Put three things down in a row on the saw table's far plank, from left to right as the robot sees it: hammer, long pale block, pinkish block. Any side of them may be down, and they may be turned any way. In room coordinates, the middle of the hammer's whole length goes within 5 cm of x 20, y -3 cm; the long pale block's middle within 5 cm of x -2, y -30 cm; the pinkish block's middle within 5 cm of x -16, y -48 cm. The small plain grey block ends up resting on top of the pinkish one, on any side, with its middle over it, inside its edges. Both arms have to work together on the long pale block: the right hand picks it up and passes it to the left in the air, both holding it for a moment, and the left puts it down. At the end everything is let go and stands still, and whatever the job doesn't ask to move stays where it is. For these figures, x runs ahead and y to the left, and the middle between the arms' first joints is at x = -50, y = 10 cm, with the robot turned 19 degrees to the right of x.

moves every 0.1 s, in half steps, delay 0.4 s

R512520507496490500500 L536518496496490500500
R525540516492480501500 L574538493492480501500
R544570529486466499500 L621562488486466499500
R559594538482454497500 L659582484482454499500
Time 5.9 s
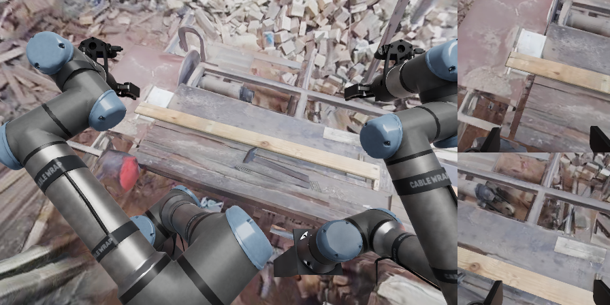C560 R598646380499587549600502499088 L417651383501589546600500497088

R571614546480444495500 L683594480480448497500
R579626549478438495500 L697602477480442497500
R585634551476434494500 L705604477480442495500
R588638553475432492500 L709606477480440495500
R590638552477430489500 L713606476480440493500
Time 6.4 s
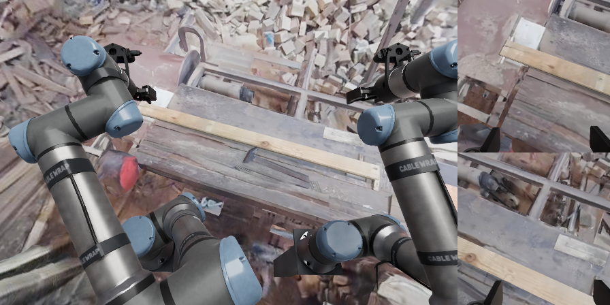C560 R605656384491591542598501517088 L435660381495592538599499515088

R590636554477430487500 L713608474480440493500
R590636554479430485500 L715606474479440491500
R590638554479430485500 L715606474481440489500
R590638554481430483500 L715608474481440487500
R592638556481430481500 L715608474481440487500
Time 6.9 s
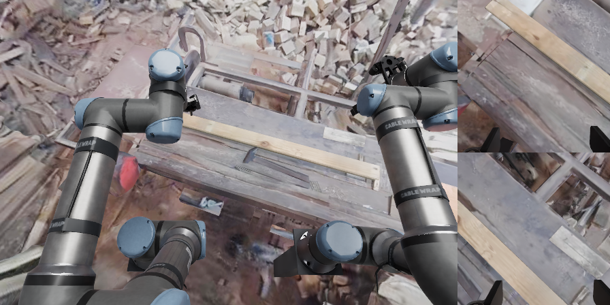C560 R616675391485595527588501547088 L463675378489596525591499542088

R592638556483430479500 L715608476483440485500
R592638556485430479500 L715608476483440485500
R590636554487432479500 L717610476485440483500
R588632555488434477500 L717610476485440481500
R579618549491442479500 L701602477487444481500
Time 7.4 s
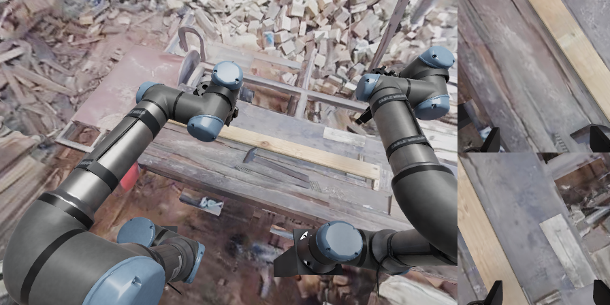C560 R631698400487599509563501578088 L498692374490599511571500570088

R571604544493448480500 L685592478489450483500
R550574531495462486500 L633566483493464486500
R533548520497476492500 L588544490495476492500
R519526513500486496500 L550524495498486496500
R510512507500494498500 L526512498500494498500
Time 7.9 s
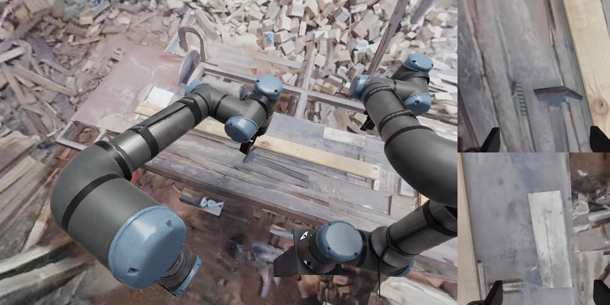C560 R642715407496600501537500593088 L527707371497600502550500587088

R506504506 L514506499
R502502504 L506502500
hold
hold
hold
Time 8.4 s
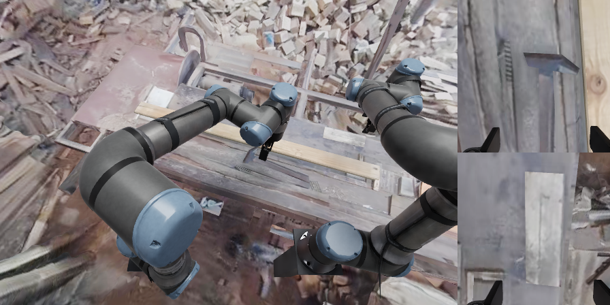C560 R646721409499600500527500596088 L537712370500600500540500591088

hold
hold
R504522498500502500489 L504522502500500500465
R508546497500502500489 L510546503500500500465
R512586495500504500489 L518588505498500500465
R518620493 L524624502
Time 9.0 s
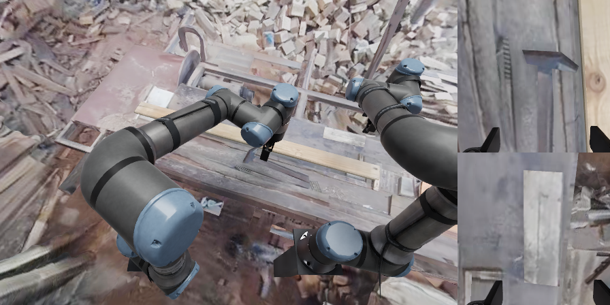C560 R646721409500600500527500596088 L538712370500600500540500591088

R514628493 L520632501498500500473
R510628493 L514632499500500500488
R506602494 L508604499
R504578494 L504580498
R502558494 L502558498
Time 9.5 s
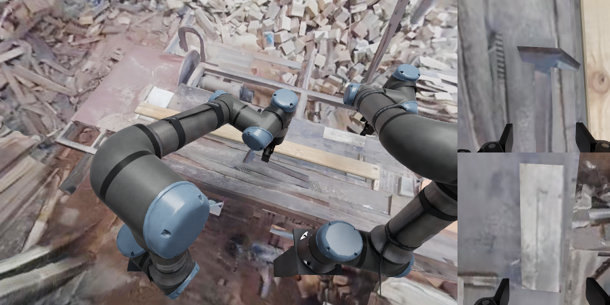C560 R648731409500600500528500596076 L540723371500600500541500591052

R502544494 L500544498
R500530496 L500530498
R500520496 L500520498
R500510496498502500460 L498510498498500500460
R500504496498502500460 L498504498498500500460
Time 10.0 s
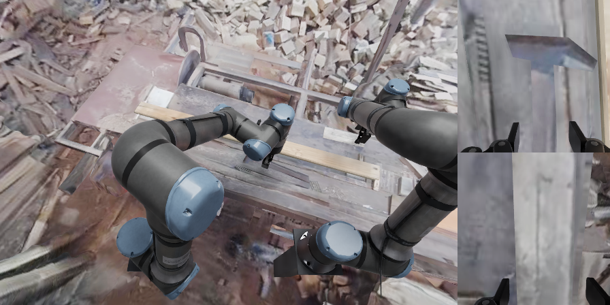C560 R648745409500600500529500596076 L541736371500600500541499591053

R500500496500502500460 L498498498500500500460
R500496496 L498496500
R500476498500500500460 L498478500500500500460
R500454498500500500460 L498462500500500500470
R500424498500500500460 L498436500500500500473
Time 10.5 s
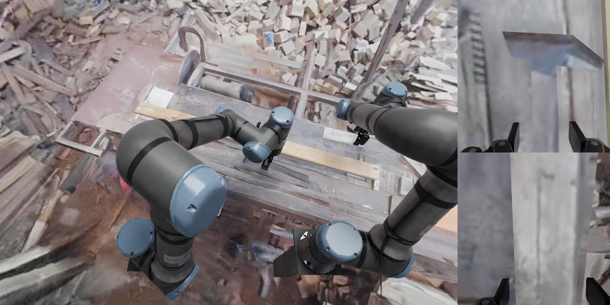C560 R648746409500600500529500596064 L541738371500600500541500591044

R500398500500500500460 L502414504500500500473
R500394500 L502412504500500500473
R500398500 L502416504
R500426500 L500436504
R500450500 L500454502
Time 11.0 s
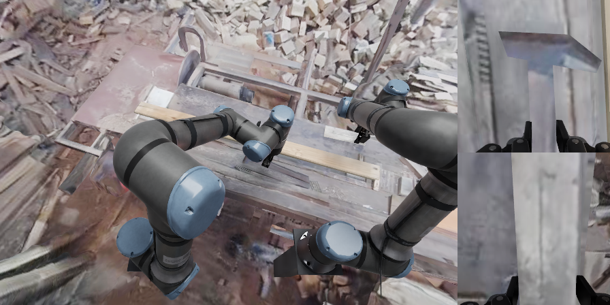C560 R648739409500600500530500596060 L541733370500600500541500591027

R500470500 L500470502
R500484500 L500482502
R500490500 L500486502
R500494500 L500490502
L500492502
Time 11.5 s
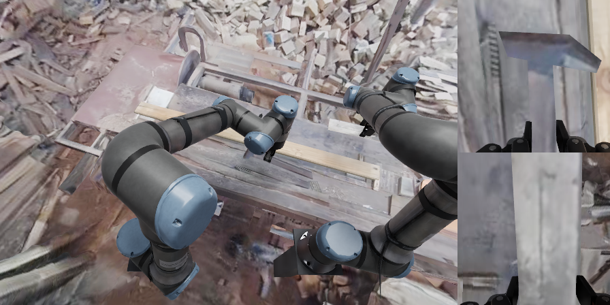C560 R648729409500600499530501596060 L541725370500600499541501591027

L500494502
L500496502
hold
hold
hold
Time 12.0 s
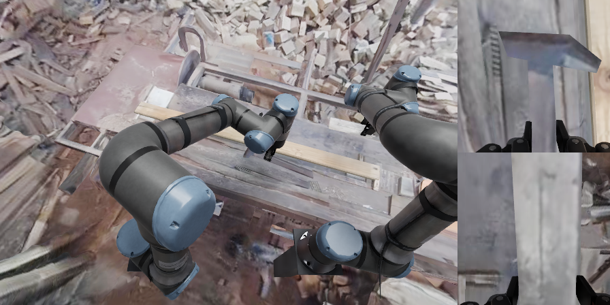C560 R648728409500600500530500596060 L541723371500600500541500591027

hold
R466498508 L478502529
R433494514 L454502559
R389488523500502500490 L420502601500498500490
R356482531 L394500635500496500490
R332478535500504500490 L374500658
R318476538 L363500671500494500490
R312476538498504498490 L357500677
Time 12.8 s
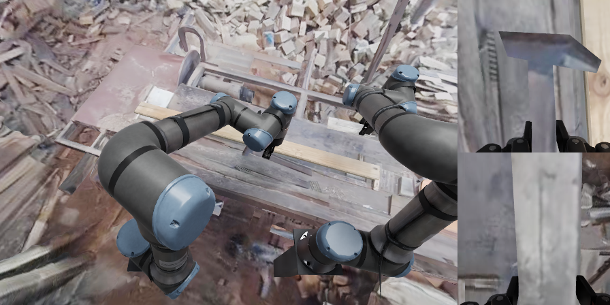C560 R642727410500600500530500595060 L536723377500600500541500591027

R310476538 L353500680
R308476538498504498490 L353502682500496500490
R308474538 L351502684
R308472540500504500490 L351502684500496500490
R308472540 L351502684500496500490
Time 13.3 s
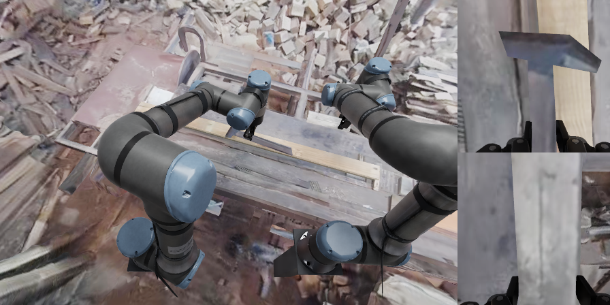C560 R615724416500600500531500595060 L517722402500600500538500592027

R322474537500504500490 L351500684500494500490
R336478535 L351500682
R379486526 L353506682
R421490517 L353514682498496500490
R454494509 L376556654
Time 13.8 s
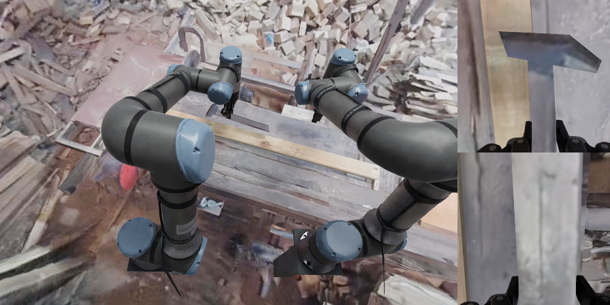C560 R587720422500600499533500594060 L495722430501600501536499593027

R478498503 L398598625
R488498501 L431622583
R494500500 L457632551
L478614527
L489592513
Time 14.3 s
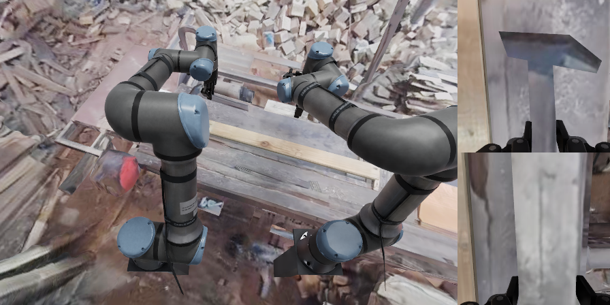C560 R575719425501600499534500594060 L475727455500600500535500594027

L494564502
L498540500
L500524498
L500514498
L500510498
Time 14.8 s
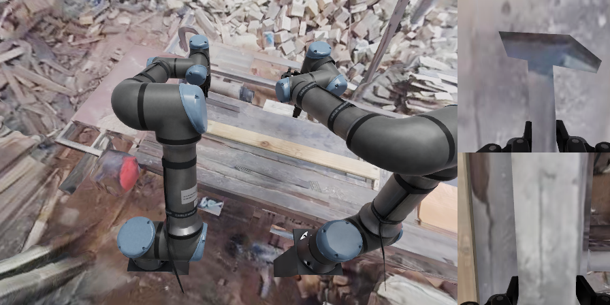C560 R574719425501600499534501594060 L471742460501600500534500594027

L500508498
L500506498
L500504498
hold
hold
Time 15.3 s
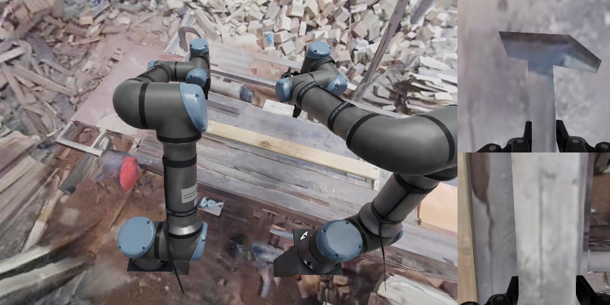C560 R575719425501600499534501594060 L471744460500600500534500594027

hold
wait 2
L500498500500498500523
L500498500500498500523
L500498500500498500523
L500498500500500500523
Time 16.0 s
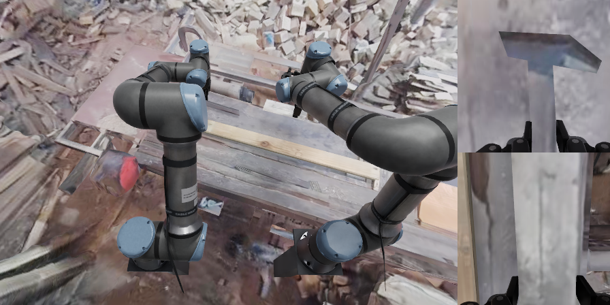C560 R575719425500600499534501594060 L471744460501600500534500594027

L500498500500500500523
L500498500500500500507
hold
hold
hold
